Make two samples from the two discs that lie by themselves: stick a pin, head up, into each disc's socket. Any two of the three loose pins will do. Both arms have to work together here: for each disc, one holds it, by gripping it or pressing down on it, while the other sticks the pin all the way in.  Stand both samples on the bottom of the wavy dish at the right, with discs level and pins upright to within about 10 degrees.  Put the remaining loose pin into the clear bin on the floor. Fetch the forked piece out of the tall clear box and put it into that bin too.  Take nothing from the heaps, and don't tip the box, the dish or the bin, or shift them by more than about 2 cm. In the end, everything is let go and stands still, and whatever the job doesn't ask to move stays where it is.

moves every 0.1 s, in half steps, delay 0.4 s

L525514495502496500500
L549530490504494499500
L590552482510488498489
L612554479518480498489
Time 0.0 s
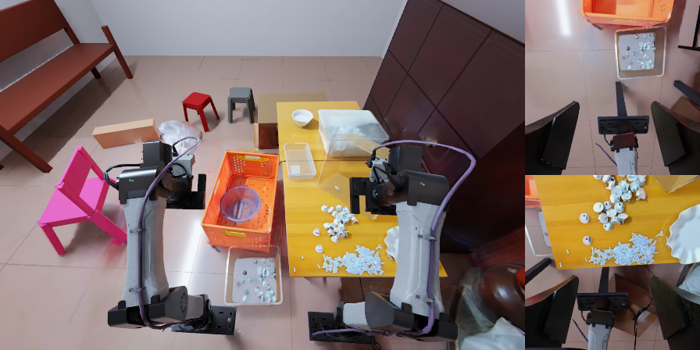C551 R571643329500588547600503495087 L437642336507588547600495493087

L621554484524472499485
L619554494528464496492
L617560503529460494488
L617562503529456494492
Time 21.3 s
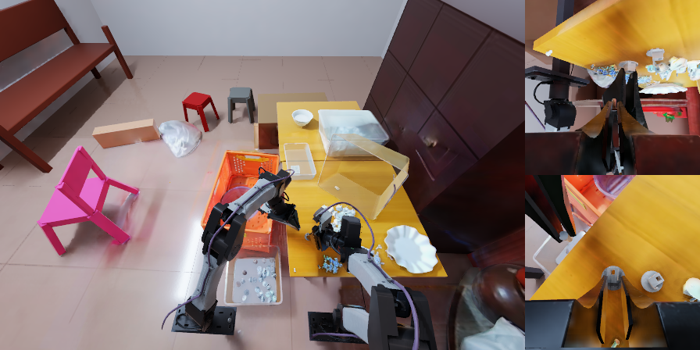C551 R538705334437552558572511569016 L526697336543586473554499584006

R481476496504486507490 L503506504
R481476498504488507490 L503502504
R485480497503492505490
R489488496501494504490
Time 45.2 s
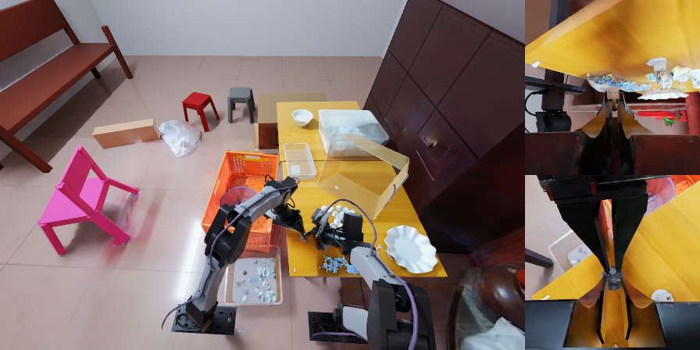C551 R533700331423545545555510583015 L531703334543587476553497585006

hold
hold
hold
hold
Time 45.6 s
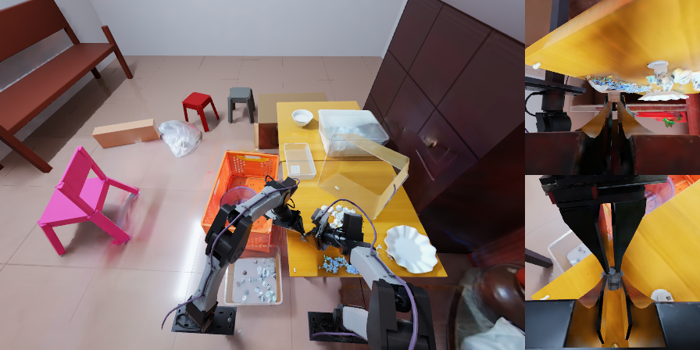C551 R533701331423546545555510583015 L531704333543587475553498585006

L500496500502500500514
L500496500502500500506
L500494500
L500492498
L502486498
L502480498
L503476495
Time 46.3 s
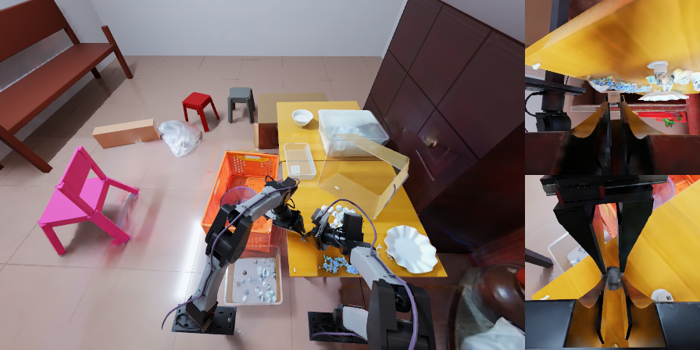C551 R533701331423546545555510583015 L531704334543587475553498585014

L505472495
L505472495
L503474495
L499478494
L498480492
L498480492
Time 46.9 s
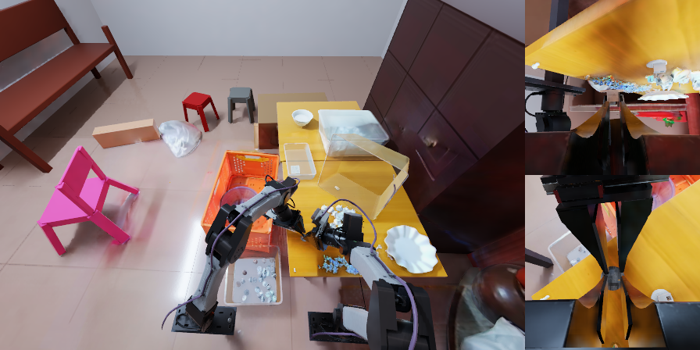C551 R533701331423546545555510583015 L531703334543587476553497585012

L498480492
L499480494
L501480496
L502482498
L502486500
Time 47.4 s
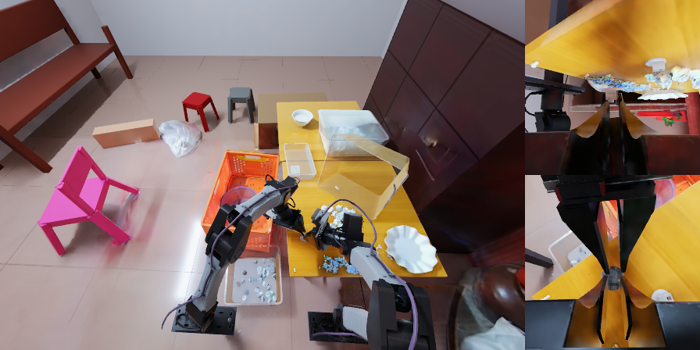C551 R533700331423545545555510583015 L531703334543587475553498585012

L502490500
hold
hold
hold
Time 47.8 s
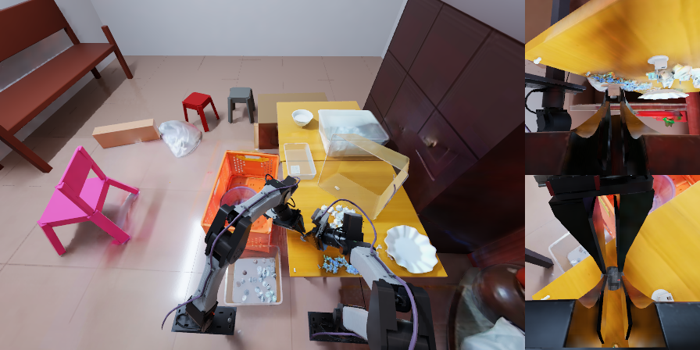C551 R533700331423545545555510583015 L531701333543587475553498585012

hold
L502504500500500500487
L504508499500500500487
L504510499
L506512499
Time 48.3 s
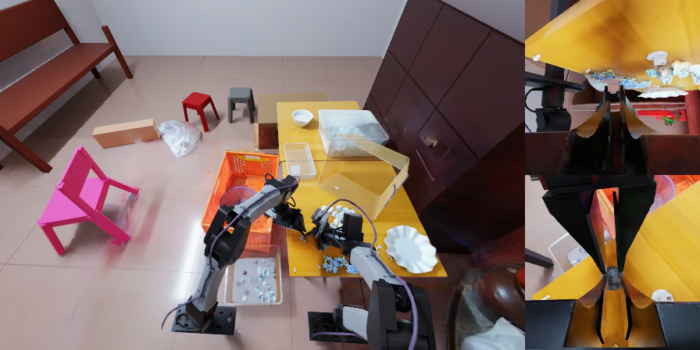C551 R533700331423545545555510583015 L531700333543587476553497585012

L502518500
L500524502
L500524502
L500526502
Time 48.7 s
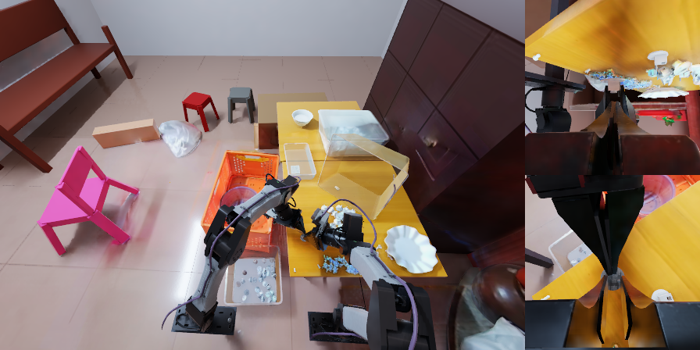C551 R533700331423545545555510583015 L531700333543587476553498585000

L498528502
L498528502
L498526502
L500524502
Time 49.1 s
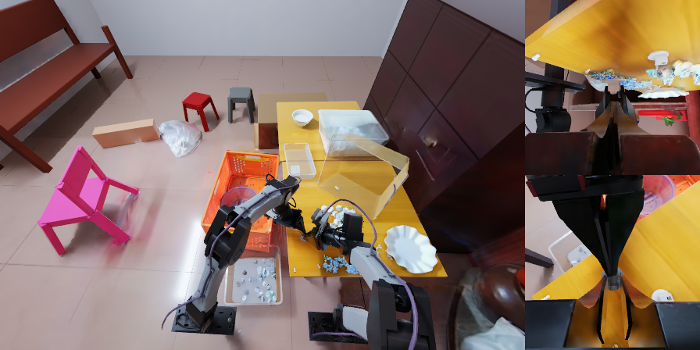C551 R533700331423545545555510583015 L532701333543587476553497585000

L500522502
L498522502
L498522502
L498520502
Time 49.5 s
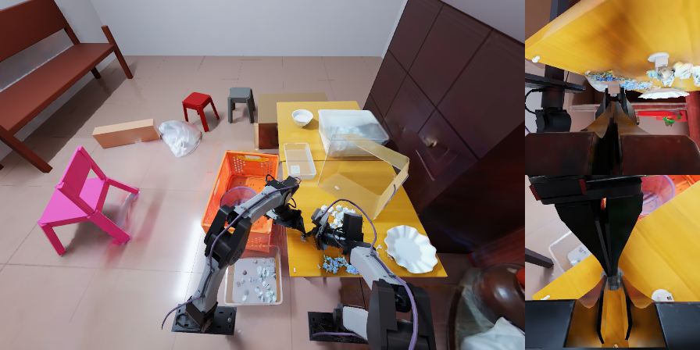C551 R533700331423545545555511583015 L532701333543587476553497585000

L501516504
L500512502
L498510502
L498510500
